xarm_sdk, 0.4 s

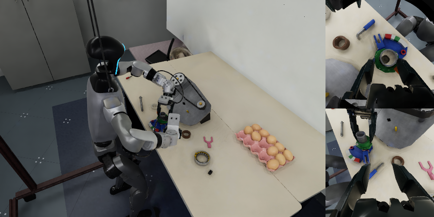R 246 -164 77, 39 72 -58, 87 -49 -1, 47. L 253 -29 43, -40 -48 -78, -76 65 -1, 47. Camera -68 -805 863, 28 68 -67, 93 -38 0
right.set_servo_cartesian([246.2, -163.8, 76.8, -178.8, -54.8, 59.7])
right.set_gripper_position(490)
left.set_servo_cartesian([253.3, -28.9, 42.9, -179.3, -39.1, -131.1])
left.set_gripper_position(491)

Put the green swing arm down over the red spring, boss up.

right.set_servo_cartesian([246.2, -163.6, 76.9, -178.8, -54.7, 59.7])
right.set_gripper_position(503)
left.set_servo_cartesian([252.6, -31.0, 42.1, -179.1, -39.3, -134.0])
left.set_gripper_position(41)
